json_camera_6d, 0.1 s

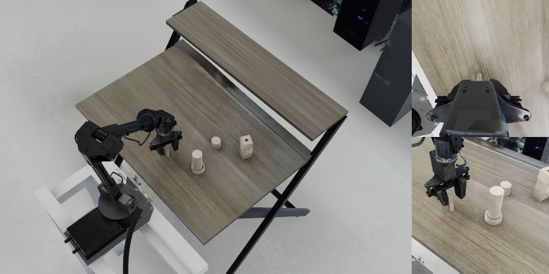R -113 33 1443, 2 54 84, 91 -37 21, 30. Camera 1283, -1 -54 -84
{"arm": {"position": [-0.113, 0.033, 1.443], "rotation": [-0.422, -0.758, 0.498, 0.906, -0.366, 0.211], "gripper": 0.030}}

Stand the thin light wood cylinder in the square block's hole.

{"arm": {"position": [-0.113, 0.035, 1.447], "rotation": [-0.425, -0.755, 0.500, 0.905, -0.364, 0.219], "gripper": 0.030}}
